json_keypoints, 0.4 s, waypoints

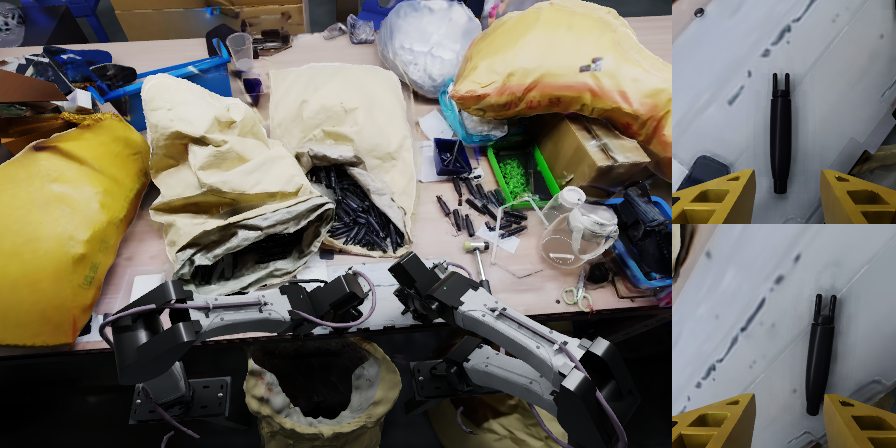R 174 -225 62, 37 0 -93, -72 -64 -28, 33. L 167 -73 56, 32 -43 -84, -78 -62 2, 32. Camera -130 -25 922, 52 -4 -85, -8 -100 0
{"right": {"points": [130.0, -225.1, 173.7, 193.1, -208.5, 69.6, 155.1, -242.1, 54.7]}, "left": {"points": [128.7, -21.7, 157.6, 146.9, -89.4, 56.9, 187.4, -57.0, 55.8]}}

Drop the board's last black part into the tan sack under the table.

{"right": {"points": [169.1, -221.7, 140.6, 203.0, -227.0, 22.6, 160.5, -258.2, 23.6]}, "left": {"points": [152.5, -48.7, 122.3, 169.2, -110.1, 17.1, 210.4, -77.5, 17.8]}}
